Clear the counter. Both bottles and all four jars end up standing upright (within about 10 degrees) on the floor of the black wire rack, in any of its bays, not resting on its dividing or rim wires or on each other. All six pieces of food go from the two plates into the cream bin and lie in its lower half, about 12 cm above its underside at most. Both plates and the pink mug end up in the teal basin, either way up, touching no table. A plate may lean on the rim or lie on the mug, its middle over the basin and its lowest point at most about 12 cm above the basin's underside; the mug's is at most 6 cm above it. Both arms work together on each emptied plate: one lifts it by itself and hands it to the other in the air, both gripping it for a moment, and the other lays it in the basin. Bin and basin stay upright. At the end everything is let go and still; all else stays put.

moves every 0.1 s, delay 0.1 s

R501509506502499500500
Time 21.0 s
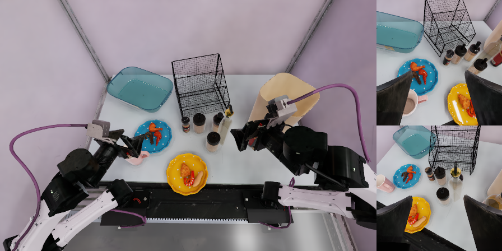C559 R537620323458526587591515540086 L444634327537510592592481465086

R501518512503499499500
R501528519506498499474
R499526521509496501474
R494514516510493503482
R491510517512492503500
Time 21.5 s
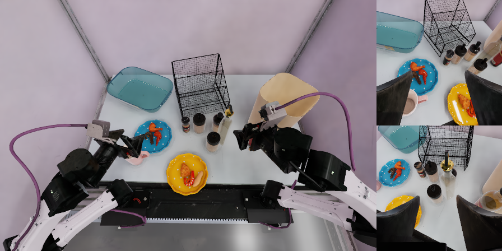C559 R540635329462529588593509536060 L444634327537510592592481465086

R489507519513491504500
R491508519513492503500
R493511521513493503500
R491506520514492503500
R491504518515492504500
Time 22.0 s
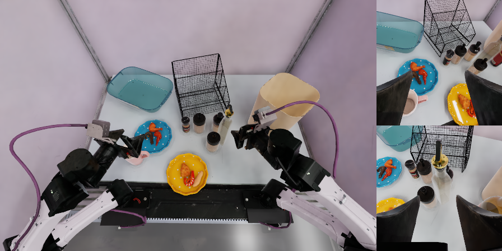C559 R541647336460526588592506540060 L444634327537510592592481465086

R492500517514493503500
R492494514514493504500
R492490512514494504500
R493490511513495503500
R494491509511496502500
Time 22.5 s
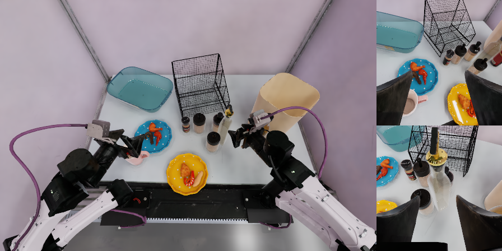C559 R540656341456520588590504544060 L444634327537510592592481465086

R495490509510496502500
R496491508509497502500
R497492508508497501500
R497493507508497501500
R497492507508498501500
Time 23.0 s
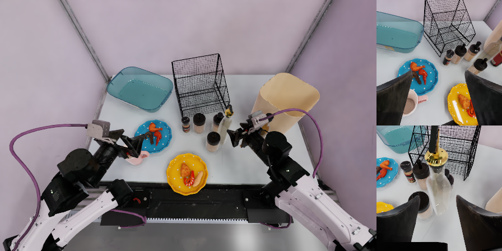C559 R540658344454516587589502546060 L444634327537510592592481465086

R497491505508498501500
R497489503507498501500
R497487503507498502500
R498487503506499502500
R499488502506499501500
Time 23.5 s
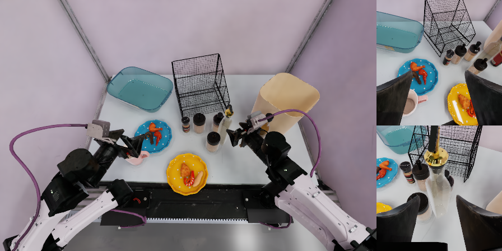C559 R539658345453514587588501547060 L444634327537510592592481465086

R499490502505499501500
R499491502504499501500
R499494501503500501500
R499496500
hold
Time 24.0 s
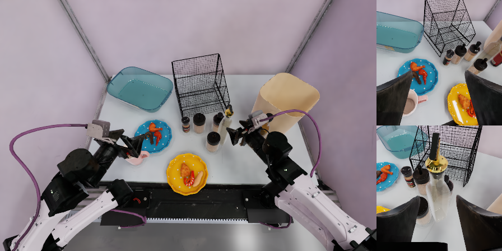C559 R539656345453510588588500548060 L444634327537510592592481465086

hold
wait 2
R495501508
R491501515
R490501517
R490498518
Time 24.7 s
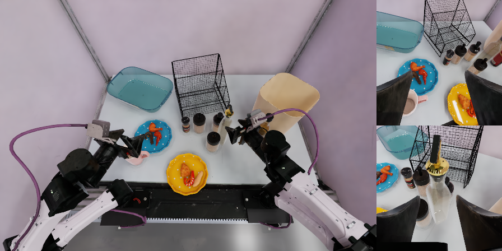C559 R538658347452511587588500548060 L444634327537510592592481465086

R492489516503500501500
R493482515505501502500
R493480513505501503500
R494478512506501503500
R494477512506501503500
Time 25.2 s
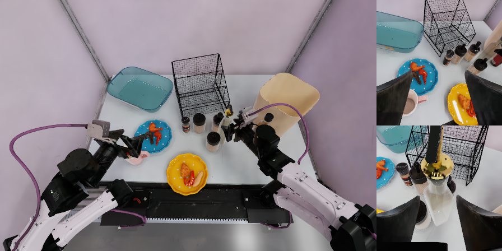C559 R535662352453516586588500548060 L444634327537510592592481465086

R494478513505501503500
R494479514505501503500
R495480512505501502500
R497480508505501502500
R498480506504501502500
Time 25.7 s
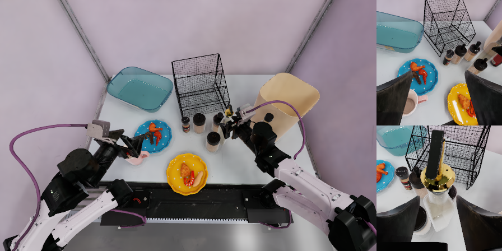C559 R533662355452515587588500548060 L444634327537510592592481465086

R499479505504501503500
R499480505504501503500
R499482505504501502500
R499485504503501502500
R500490503
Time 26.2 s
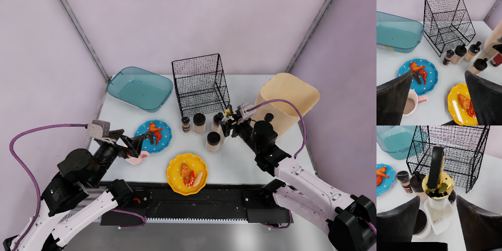C559 R533659356452512587588499548060 L444634327537510592592481465086

R500497501
hold
R500502500
R500502500499500500460
R500502500499500500460
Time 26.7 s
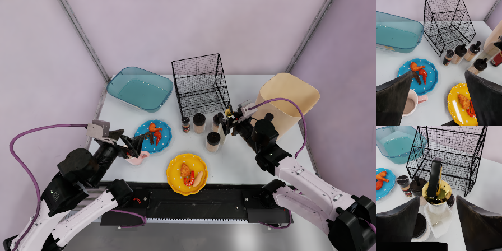C559 R533656356453510588588499547054 L444634327537510592592481465086

R500502500499500500460
R500502499499500500474
R500502499499500500474
R500502499499500500474
hold
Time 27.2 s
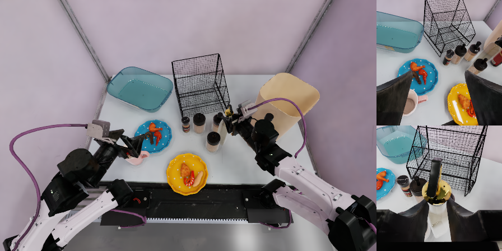C559 R533657357453510588588499547026 L444634327537510592592481465086

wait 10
R505496494
R509490489
R511480486
R511469488
R510456495
R511442502505499503490
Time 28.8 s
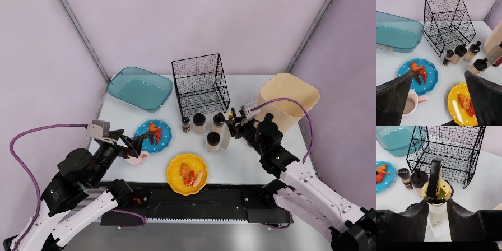C559 R536656352454518587588499547026 L444634327537510592592481465086

R518429510508499504490
R523422515509498504490
R524420520508497503490
R522421523508495502490
R508427530507493501490
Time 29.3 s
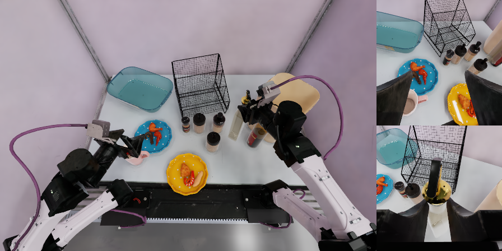C559 R546635357459517589591502541026 L444634327537510592592481465086

R497430537508492500490
R485442539508493500490
R479451538508494500490
R478457535509496500490
R483463523510497500490
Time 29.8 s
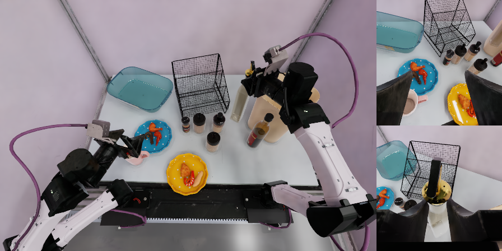C559 R546619373455519587589505545026 L444634327537510592592481465086

R484462526511499500490
R484462529512501500490
R479457537512501501490
R484461530513501501490
R483464530512502502490
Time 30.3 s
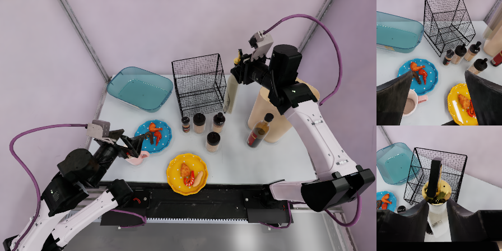C559 R537615383453521586588504547026 L444634327537510592592481465086

R482465530512502502490
R475460536513502502490
R481462529513501503490
R481467528512502503490
R481468529512503503490
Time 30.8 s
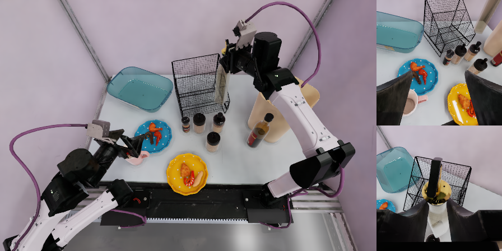C559 R528614394453522586588502547026 L444634327537510592592481465086

R474463535513503504490
R479465528513502504490
R479469527511502504490
R480469528511503504490
R478463531512503505490
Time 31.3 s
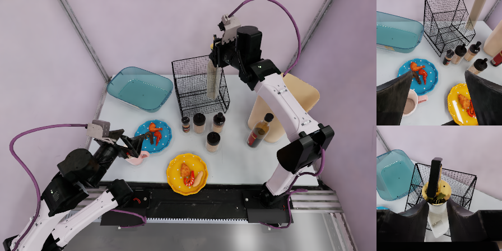C559 R518615404455523586589501547026 L444634327537510592592481465086

R477467530512502505490
R481473524510502505490
R487475520510502504490
R494473514510502505490
R498473511510502505490
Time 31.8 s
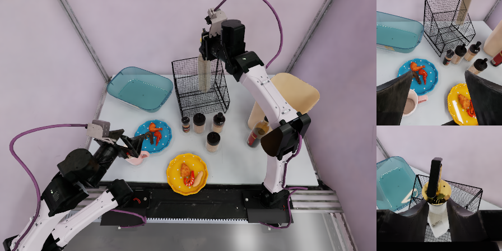C559 R509616414455522587589500546026 L444634327537510592592481465086

R501473509511501505490
R501473509511501505490
R501472509512501505490
R500475510512501505490
R500477511512501506490
R500480512512501506490
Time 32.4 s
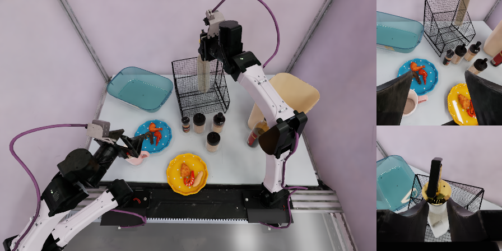C559 R509617415456523587589500545026 L444634327537510592592481465086

R500482512511501505490
R501478511511501505490
R502476509511501505490
R502476509511501505490
R502476509511501505490
R502476509511501505490
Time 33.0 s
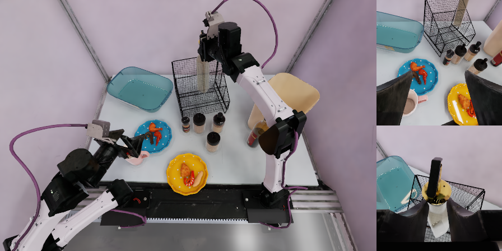C559 R508619416456522587589500545026 L444634327537510592592481465086

R501476508510501505490
R501477507510500504490
R500479505509500504490
R500482504507500503490
R501486502505500502490
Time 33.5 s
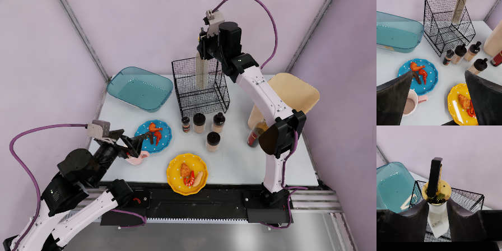C559 R508616417456516588589500545026 L444634327537510592592481465086

R501489501503500501490
R501492500
R501494499
R500495499
R500495499
R500495499
R500495499
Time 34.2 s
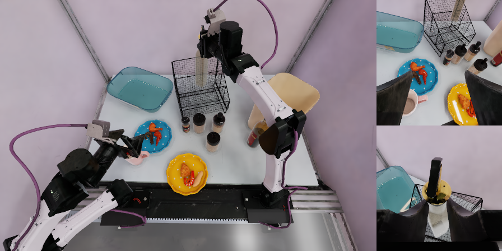C559 R508614418456513589589500545026 L444634327537510592592481465086

R500496499
hold
R500502499
R500504500
R500504500
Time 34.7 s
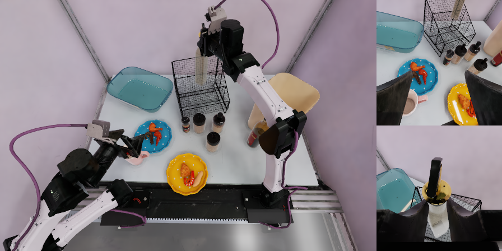C559 R508612418456511589589500545026 L444634327537510592592481465086

R500504500
R500504500
R500504500
R500504500
R500503500
R500502500
R500502500
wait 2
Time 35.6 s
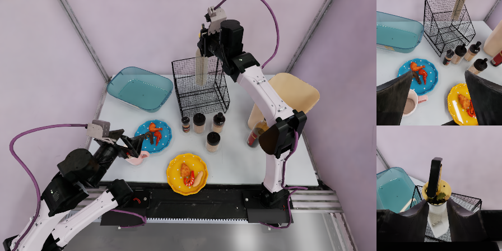C559 R508613418456512589589500545026 L444634327537510592592481465086

hold
R499503502
R499506504
R499507505
R499510505
R499512505
R499514505
R498516505499500501490
R498511504
R499507503
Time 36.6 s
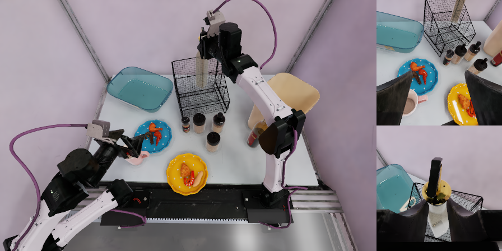C559 R508617419456515589590500544026 L444634327537510592592481465086

R499507502
R499510502
R499510500
R499505499
R499500498503500502490
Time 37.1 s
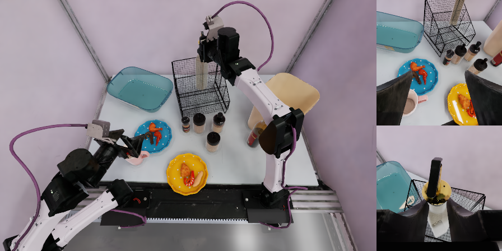C559 R508622420456516589590500544026 L444634327537510592592481465086

R500497497503500502490
R500496496504500503490
R500496495504500503490
R500496495504500503490
R501491493504500503490
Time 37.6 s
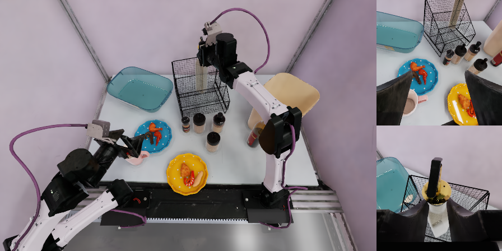C559 R508629421457518588590500544026 L444634327537510592592481465086

R501485493505499503490
R501485492505499503490
R502485492505499504490
R502487492505500504490
R502486491505500504490
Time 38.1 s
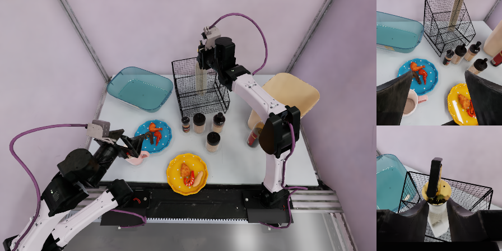C559 R508633421457519588590499544026 L444634327537510592592481465086

R502484490506500504490
R503480490506500504490
R503479490506500504490
R502480490506500504490
R502482490506500504490
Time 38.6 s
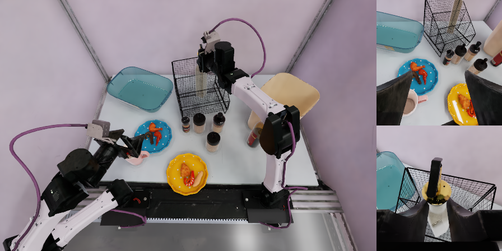C559 R508637421457519588590499544026 L444634327537510592592481465086

R502484491505500504490
R502485491505499504490
R501483491505499504490
R502484491505499504490
R502484491505500503490
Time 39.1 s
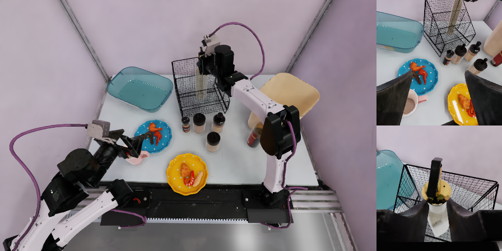C559 R508640421457518588590499544026 L444634327537510592592481465086

R502485490505500503490
R502485490505500503490
R502485490505500504490
R502483490505499504490
R502484491505499503490
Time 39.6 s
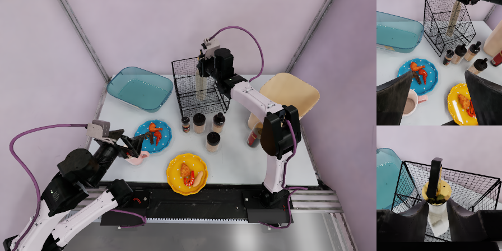C559 R508643420457518588590499544026 L444634327537510592592481465086

R501485491505500503490
R502486491505500503490
R502487491505500503490
R502487491505499503490
R501484491505499504490
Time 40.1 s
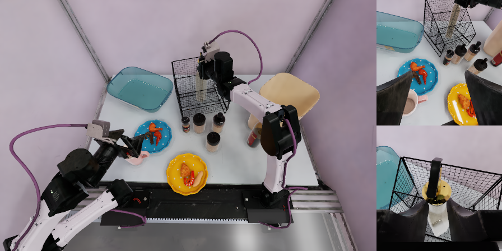C559 R508646420457518588590499544026 L444634327537510592592481465086

R501484491505499503490
R501486491504500503490
R501489492504500503490
R501492492503500503490
R501495492503500503490
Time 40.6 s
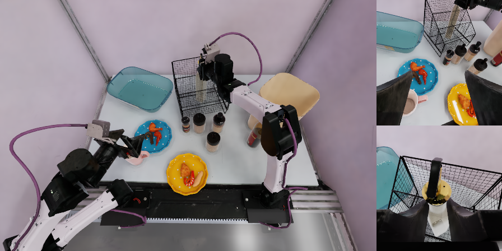C559 R508647420456516589590499544026 L444634327537510592592481465086

R501495492502499502490
R501498492
R501501492
R501504492
R501507493
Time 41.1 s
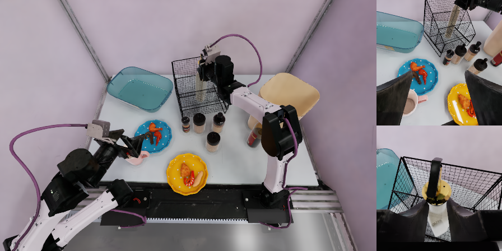C559 R508647419456514589590499544026 L444634327537510592592481465086

R501509493
R501509493
R501509493
R501509493
R501509493
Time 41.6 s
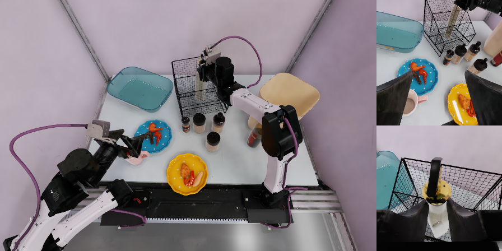C559 R508646419456511589590499544026 L444634327537510592592481465086

R501509493
R500509494497500500490
R500509495496500500490
R499509497497500499490
R500509499497500499490
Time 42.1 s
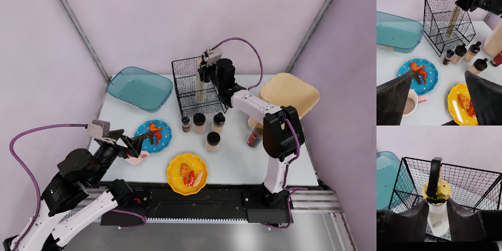C559 R509646418456510589590499544026 L444634327537510592592481465086

R500508499497500499490
R500508499497500499490
R500508499497500499490
R500508499497500499490
R500508499497500499490
R500507499497500499490
R500507499
R501507500
R500507500
R500507500
